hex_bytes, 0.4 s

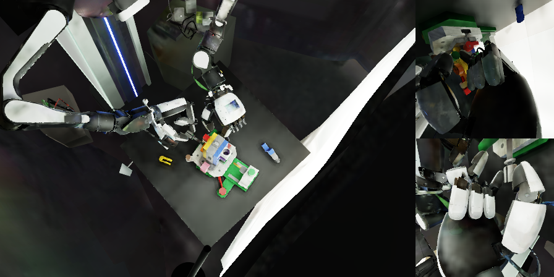R -61 1170 347, 28 92 -26, -65 -2 -76, 16, tips 37 94 68, 39 51 73, 22 74 5, 36 74 -9, 47 74 -25. L 25 1172 355, -52 50 -70, 81 1 -59, 13, tips 43 -91 73, 42 -49 75, 28 -73 16, 41 -70 3, 56 -67 -11. Camera 1244, 0 96 27, 100 0 0

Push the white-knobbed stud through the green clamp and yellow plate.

8427F1813800800800FFF80080080080080080080080080080080080080080080080580A7FD8178077FAFFF800800800800800800800800800800800800800800800
